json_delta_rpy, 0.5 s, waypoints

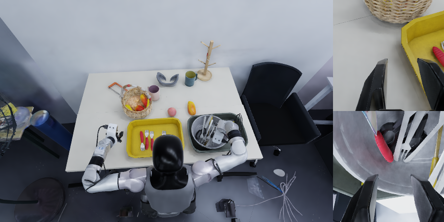R 304 -326 99, 34 -20 -92, 47 88 -2, 33. L 306 276 122, 79 -23 -57, -28 -96 1, 32. Camera -191 19 1071, 55 -2 -83, -4 -100 0

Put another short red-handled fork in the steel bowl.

{"right": {"position": {"x": -24.7, "y": 198.7, "z": 14.6}, "rotation": {"roll": 4.0, "pitch": 7.4, "yaw": 15.0}}, "left": {"position": {"x": 0.1, "y": -0.2, "z": 0.2}, "grip": 0.40}}
